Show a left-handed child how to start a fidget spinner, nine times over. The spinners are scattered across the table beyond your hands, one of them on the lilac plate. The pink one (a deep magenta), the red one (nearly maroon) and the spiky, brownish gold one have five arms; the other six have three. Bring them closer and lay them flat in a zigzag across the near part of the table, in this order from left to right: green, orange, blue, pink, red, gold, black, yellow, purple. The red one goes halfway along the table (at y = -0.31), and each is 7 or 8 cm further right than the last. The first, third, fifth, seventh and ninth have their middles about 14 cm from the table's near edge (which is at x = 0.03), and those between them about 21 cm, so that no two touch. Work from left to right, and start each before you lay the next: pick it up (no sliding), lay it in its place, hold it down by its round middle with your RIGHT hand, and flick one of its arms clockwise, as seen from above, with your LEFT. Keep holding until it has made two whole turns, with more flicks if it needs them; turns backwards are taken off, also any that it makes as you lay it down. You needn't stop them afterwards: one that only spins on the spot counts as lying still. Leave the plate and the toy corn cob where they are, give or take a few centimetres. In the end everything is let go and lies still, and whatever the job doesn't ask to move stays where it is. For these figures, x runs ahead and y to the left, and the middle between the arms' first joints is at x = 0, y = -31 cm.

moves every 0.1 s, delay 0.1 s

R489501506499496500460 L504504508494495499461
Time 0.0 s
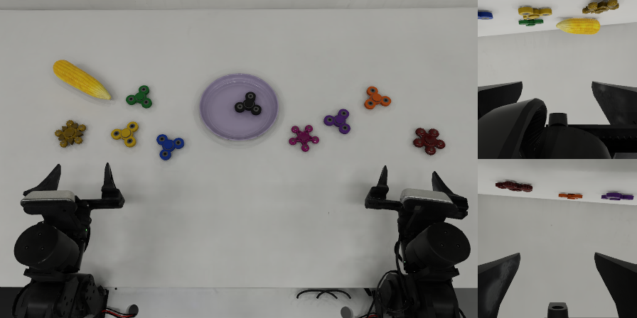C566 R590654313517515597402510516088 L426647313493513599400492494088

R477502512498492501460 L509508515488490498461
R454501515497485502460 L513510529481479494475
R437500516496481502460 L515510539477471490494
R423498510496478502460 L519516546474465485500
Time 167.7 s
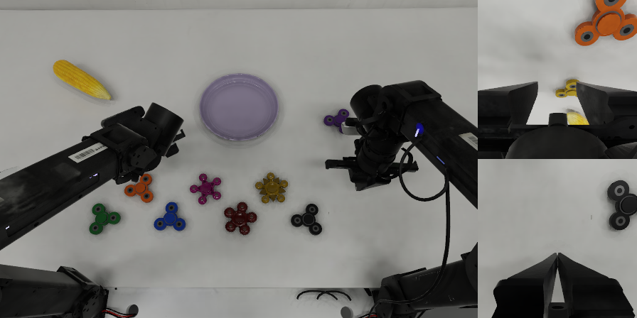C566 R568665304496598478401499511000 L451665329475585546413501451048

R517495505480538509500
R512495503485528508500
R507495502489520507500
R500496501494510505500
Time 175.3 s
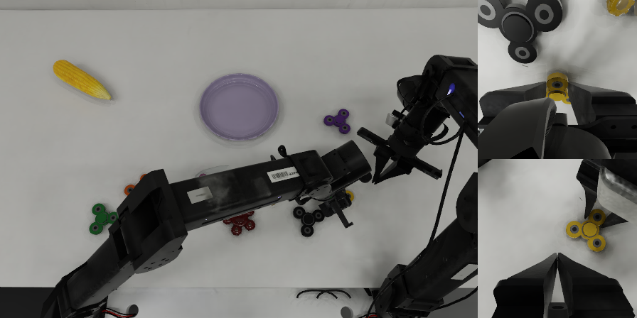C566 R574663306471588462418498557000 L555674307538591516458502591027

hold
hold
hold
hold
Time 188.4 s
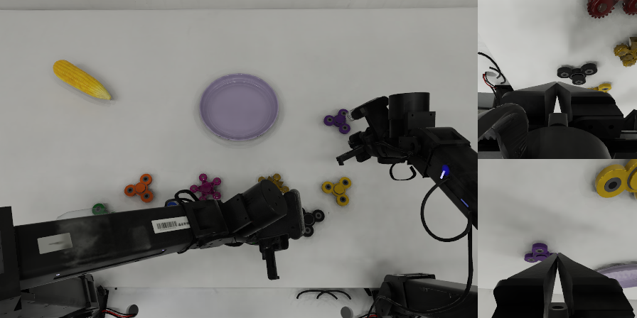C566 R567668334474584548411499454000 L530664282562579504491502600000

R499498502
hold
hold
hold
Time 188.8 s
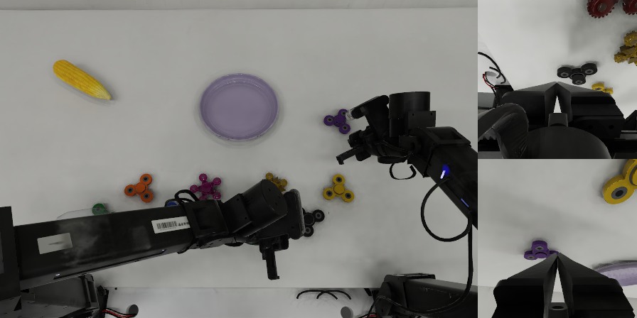C566 R567667335473583549411499454000 L530664282562579504491502600000

hold
hold
hold
hold
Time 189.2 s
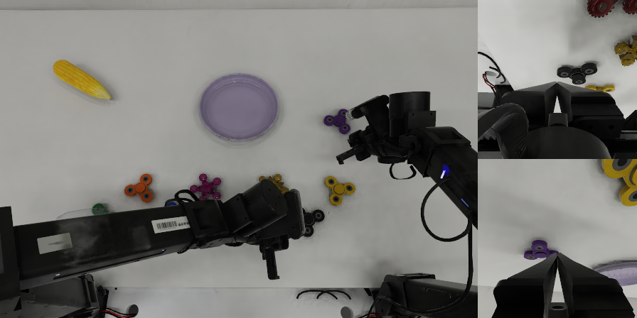C566 R567667335473583549411499454000 L530664282562579504491502600000

hold
hold
R501502508499500499540
R502503515497500498540
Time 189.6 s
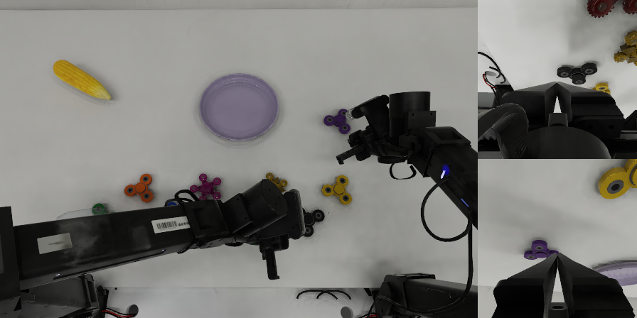C566 R567667335473583549411499453005 L530664282562579504491502600000

R503506520496500497538
R504508520495500497519
R504510519494501497507
R504512519494501497500
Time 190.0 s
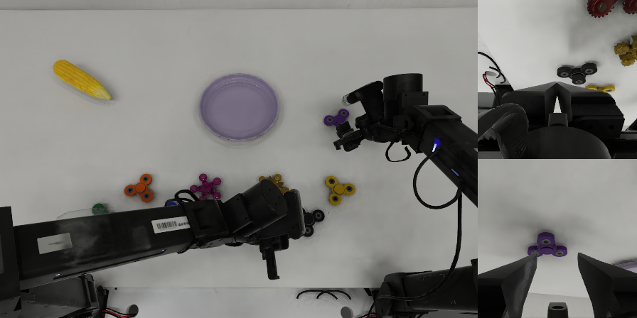C566 R567669344474585546412499453048 L530664282562579504491502600000

R505516514495501497500
R504520510496500497500
R504518505498500498500
R504515502
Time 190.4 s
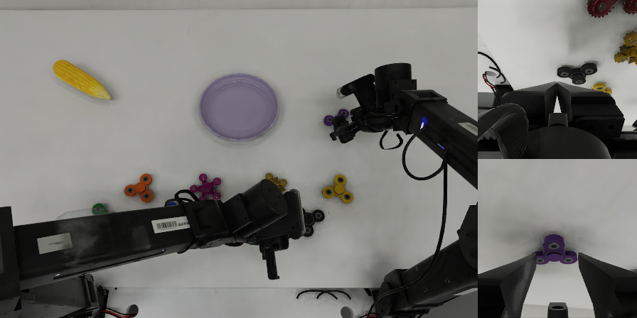C566 R567674349476588541412498453048 L530664282562579504491502600000

R503509500
R502506499
R502503499
R502503498
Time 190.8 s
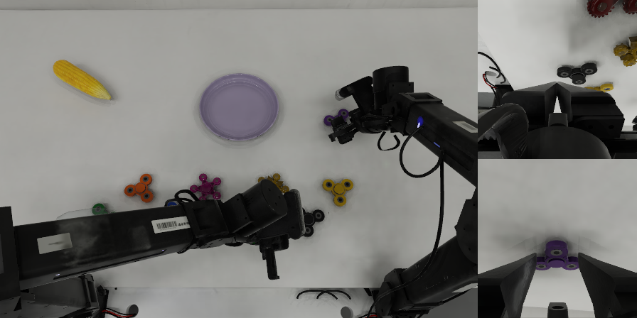C566 R567676350476588542412499453048 L530664282562579504491502600000

R502503498
R502503498
R502503498
R502503498
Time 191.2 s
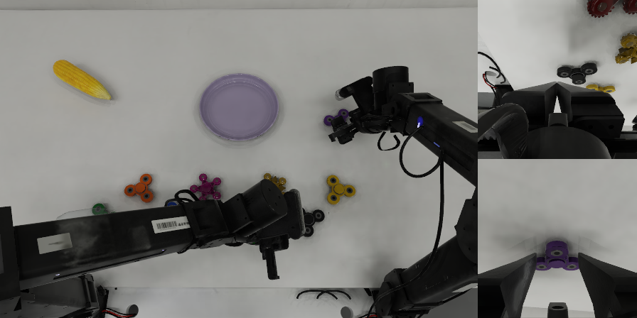C566 R568676349477588542412499453048 L530664282562579504491502600000

R501502499
hold
hold
hold
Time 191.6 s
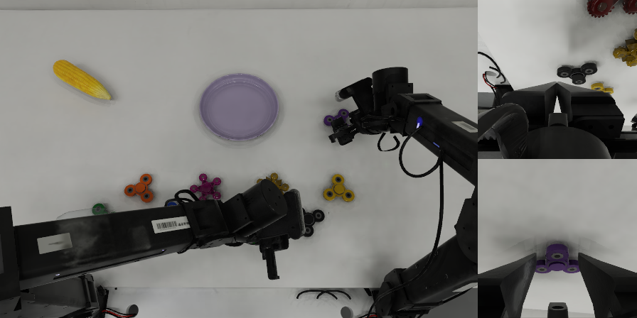C566 R568677349477588541412499453048 L530664282562579504491502600000

hold
hold
hold
hold
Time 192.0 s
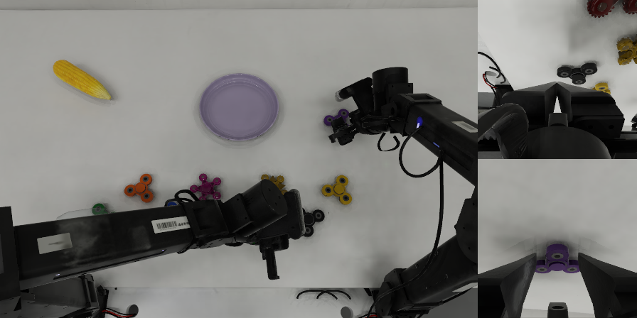C566 R568677349477588541412499453048 L530664282562579504491502600000

hold
R500500500500500500462
R500500500500500500462
R500500500500500500476
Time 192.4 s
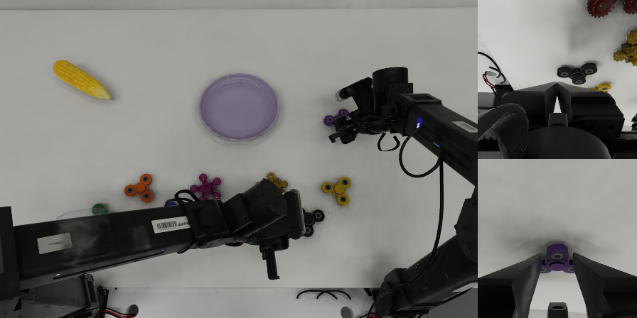C566 R568677349477588541412499453031 L530664282562579504491502600000

R500500500500500500485
R500500500500500500485
R500500500500500500485
R500488500
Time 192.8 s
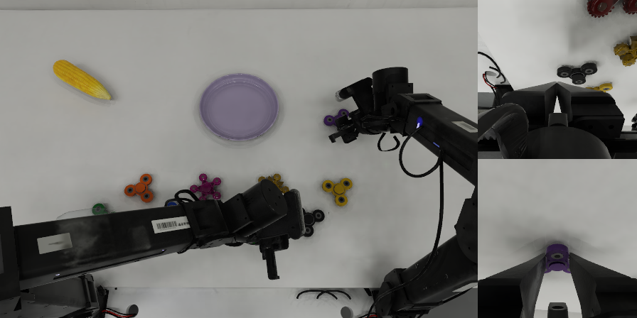C566 R568677349477588541412499453026 L530664282562579504491502600000

R500477499
R502466482500510500490
R504462464501520500490
R506477444499532500490
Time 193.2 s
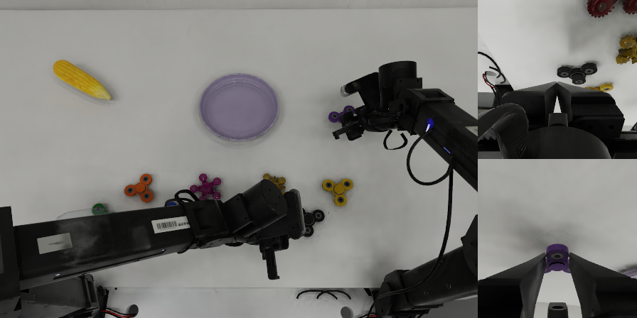C566 R569668345481588543409500459026 L530664282562579504491502600000

R507491433499538501490
R510500428499542501490
R511499430500544501490
R512500430501545501490
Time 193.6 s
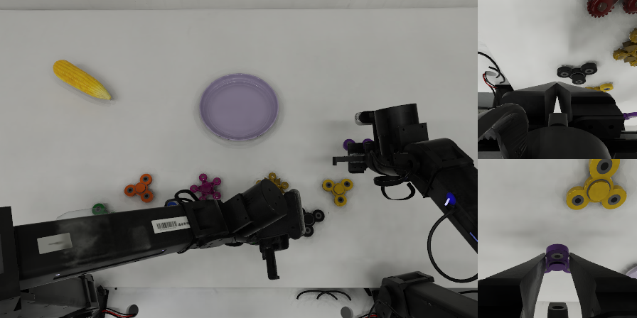C566 R571664319501589547400500502026 L530664282562579504491502600000

R513501428501545500490
R514510433501542500490
R514519439501540499490
R511524463501527499490
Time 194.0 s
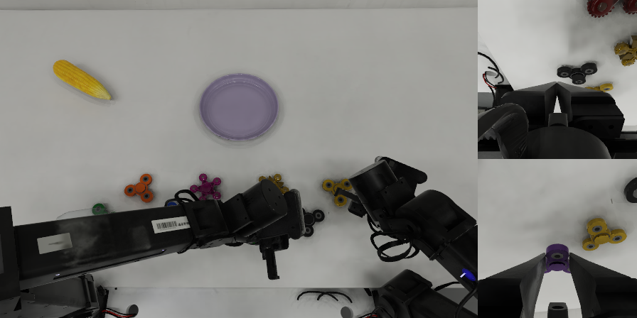C566 R573667294522589540412500548026 L530664282562579504491502600000

R509524485503515499490
R505518499504507499490
R502512503503503499490
R502504504503501499490
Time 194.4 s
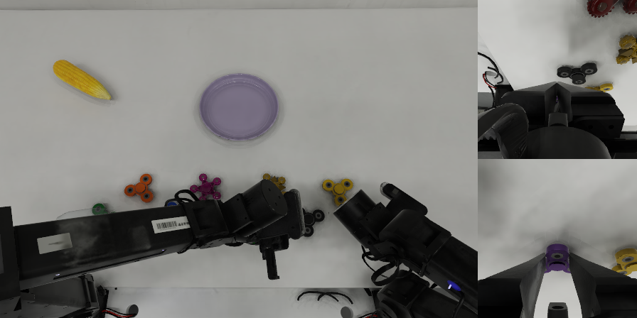C566 R575676286529589534423501563026 L530664282562579504491502600000

R502500503
hold
hold
hold
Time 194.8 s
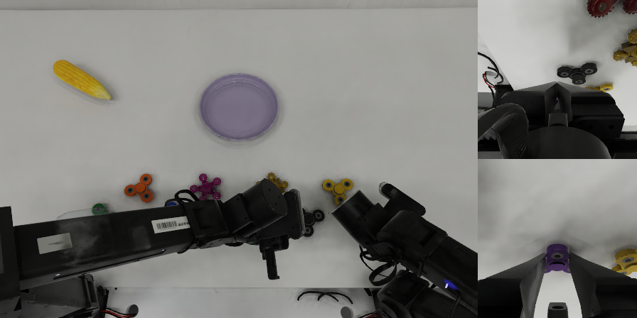C566 R575677287530588536423500564026 L530664282562579504491502600000

R501499499
R501499499
hold
hold
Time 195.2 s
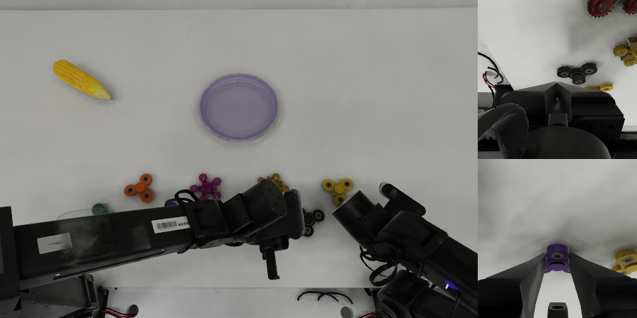C566 R575677287530588537423500564026 L530664282562579504491502600000

hold
hold
R501500500500500500516
R501500500500501500516 L500500501
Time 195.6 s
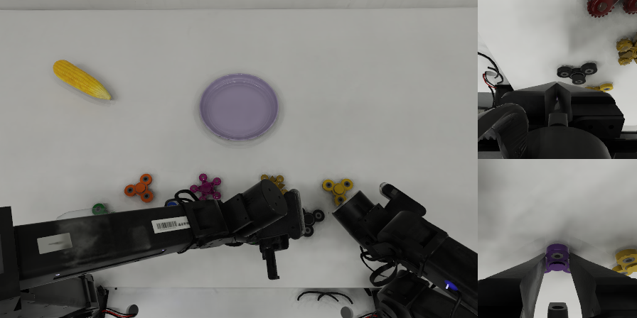C566 R576677287530588536423500564028 L530664282562579504491502600000

R501489500499501500512 L510500500
R501479500499501501500 L521500500
R507478502488505512500 L539502499
R513482502477509521500 L551503498
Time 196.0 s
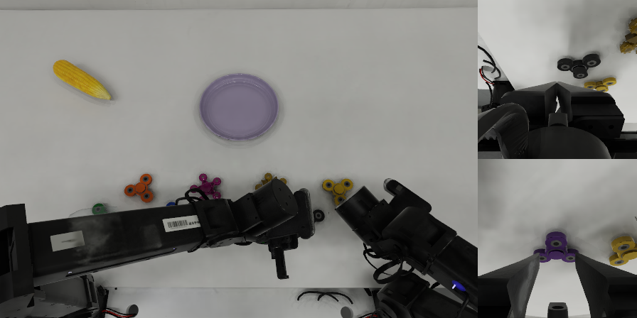C566 R576672288529590534425499566041 L536663282563578504492501600000

R510490502472509530500 L560503498
R506497500472508535500 L563503498
R504500500475507536500 L559505498
R505498501479507535500 L554508498499499503500
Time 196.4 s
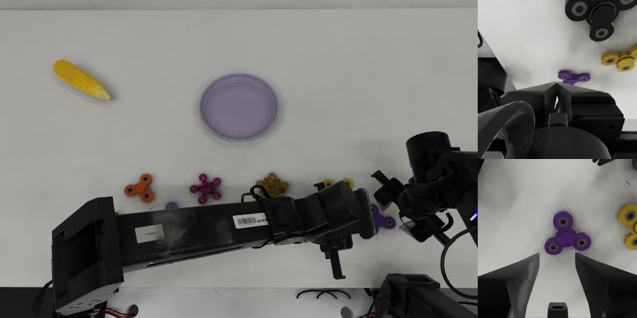C566 R581668289498600498439500579041 L561662282564577504492501600000

R503497502485506527500 L536513499499499503500
R501497501490504520500 L520516499499499503500
R498497500496502511500 L507513500499499503500
R498498500499501506500 L502508501
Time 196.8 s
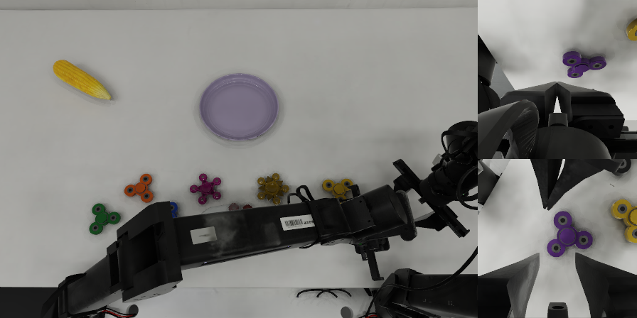C566 R584667289469593480446500584041 L575664282563578504492502600000

R497498500500500503500 L499506500
R497499501 L499506500
R497499500 L499507500
R497499500 L499507500
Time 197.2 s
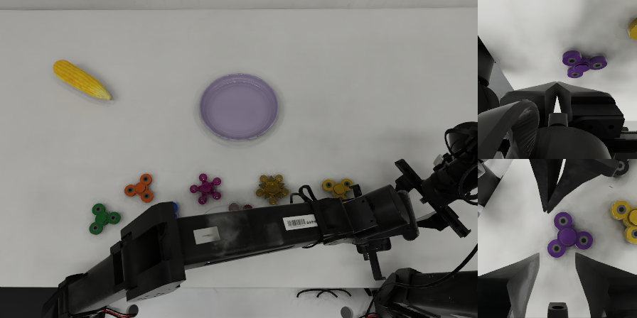C566 R583667289466592480446499584041 L575665282562578504492502600000

R498499500 L499505500
hold
hold
hold
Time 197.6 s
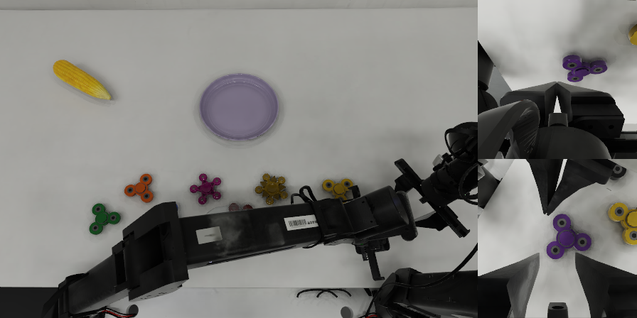C566 R583666289465592480446498584041 L575666282561579504491502600000

hold
hold
hold
hold
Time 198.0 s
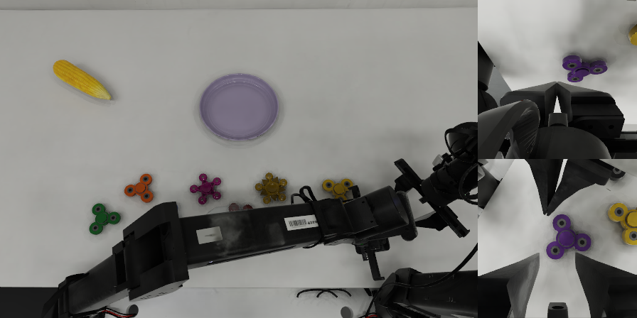C566 R583666289465592480446498584041 L575666282561579504491502600000

hold
hold
hold
hold
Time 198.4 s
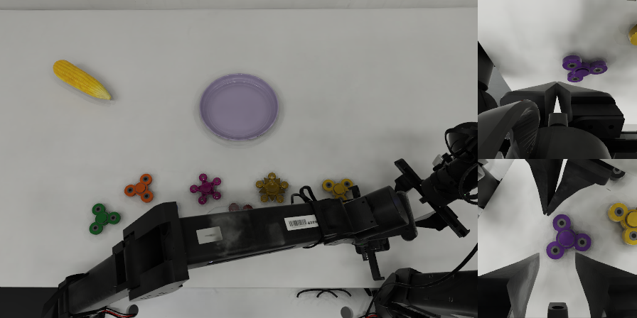C566 R583666289465592480447498584041 L575666282561579504491502600000

R495500501500500500460 L504510499
R490500501500500500460 L508520497
R487501501500500500472 L506523497
R488504501500501500492 L503518499
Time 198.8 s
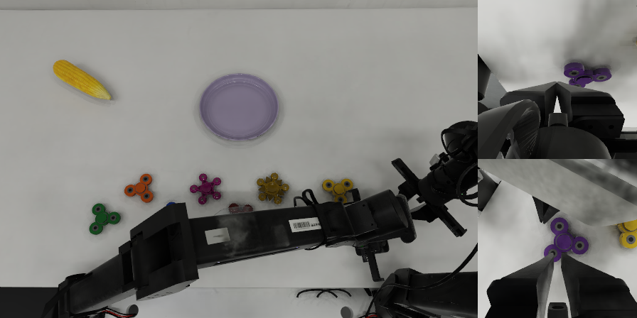C566 R581666289465591480446498584004 L576671281560580504491502600000

R491508501 L502508501
R493511501 L501503501
R496512502
R498513502
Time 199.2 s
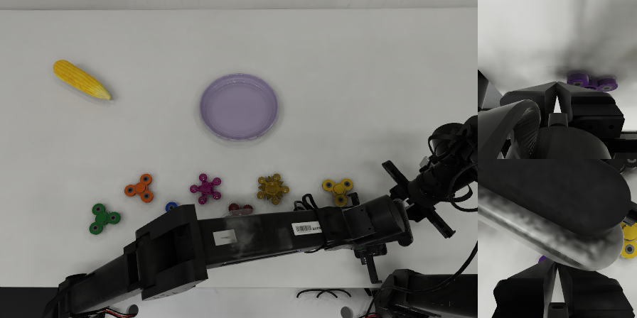C566 R577669289465591480446498584000 L577674281561579504492502600000

R499513502
R499513501
R500508501
R500504501
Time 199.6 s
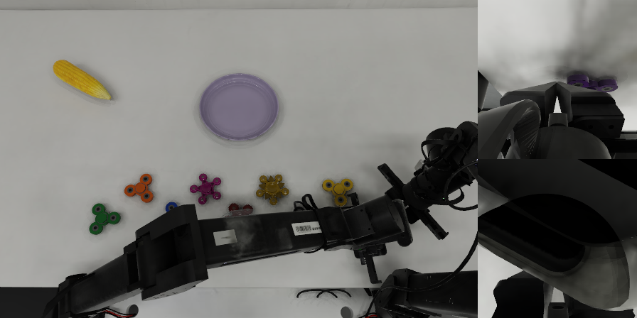C566 R577673289465591480446498584000 L577675281561579504492502600000

R500504501
R500504502
R500503502
R500503501
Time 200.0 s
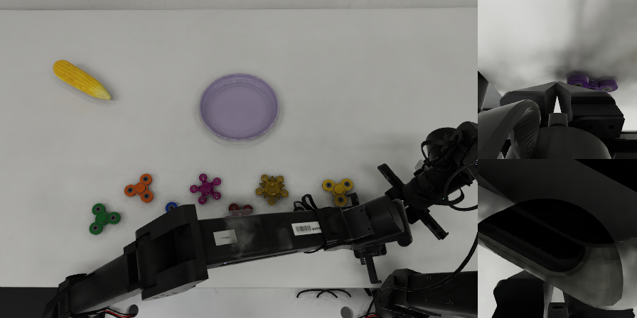C566 R577673289465591480446498584000 L577675281561579504492502600000

R500503501
R500504502
R500504502
R500503502
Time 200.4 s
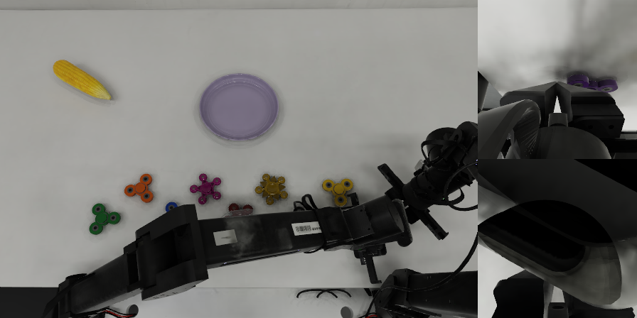C566 R577673289465591480446498584000 L577675281561579504492502600000

R500503501
R500503501
R500504501
R500504501
